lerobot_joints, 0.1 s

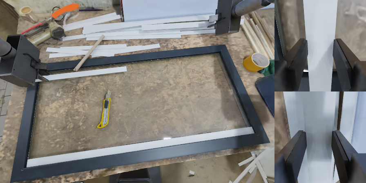R joints 159 -76 -105 -28 26 62 -101, 800 -398 60, 56 5 -83, 83 7 56, 23. L joints -121 -75 127 -98 -32 114 42, 501 373 57, -1 0 -100, -99 -12 1, 23. Camera 267 -10 525, 33 -1 -94, -1 -100 1
{"right_j1.pos": 158.7, "right_j2.pos": -76.0, "right_j3.pos": -105.5, "right_j4.pos": -28.1, "right_j5.pos": 25.8, "right_j6.pos": 62.4, "right_j7.pos": -100.9, "right_grip.pos": 29, "left_j1.pos": -121.2, "left_j2.pos": -74.8, "left_j3.pos": 126.5, "left_j4.pos": -98.3, "left_j5.pos": -32.4, "left_j6.pos": 113.6, "left_j7.pos": 41.6, "left_grip.pos": 29}

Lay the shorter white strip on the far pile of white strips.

{"right_j1.pos": 161.2, "right_j2.pos": -77.4, "right_j3.pos": -105.6, "right_j4.pos": -20.3, "right_j5.pos": 26.2, "right_j6.pos": 57.6, "right_j7.pos": -103.1, "right_grip.pos": 16, "left_j1.pos": -122.7, "left_j2.pos": -75.4, "left_j3.pos": 126.5, "left_j4.pos": -99.1, "left_j5.pos": -32.9, "left_j6.pos": 115.4, "left_j7.pos": 40.7, "left_grip.pos": 15}
